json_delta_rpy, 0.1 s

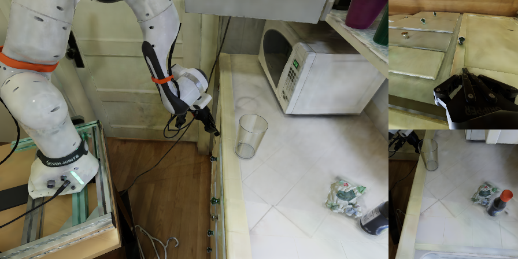R 558 11 -125, 45 -37 -81, 43 89 -17, 0. Camera 211 -565 555, 27 66 -70, 92 -38 0

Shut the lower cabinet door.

{"arm": {"position": {"x": 6.9, "y": -3.4, "z": 0.0}, "rotation": {"roll": -0.2, "pitch": -0.1, "yaw": -0.2}}}
